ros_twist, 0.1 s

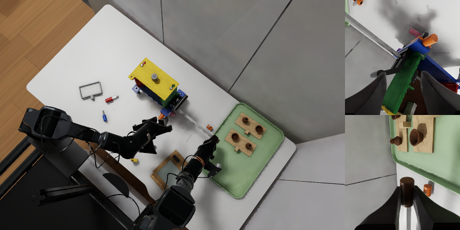R 417 -286 95, 88 1 -48, -48 0 -88, 18. L 329 -70 162, 71 4 -70, -49 75 -45, 47. Camera 204 -239 1191, 16 14 -98, 64 -77 0

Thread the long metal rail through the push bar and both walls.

right_twist: {linear: {x: 0.000, y: -0.003, z: 0.003}, angular: {x: 0.00, y: 0.00, z: 0.00}}
right_gripper: {position: 0.000}
left_twist: {linear: {x: 0.000, y: 0.000, z: 0.000}, angular: {x: 0.01, y: -0.02, z: 0.00}}
left_gripper: {position: 0.048}
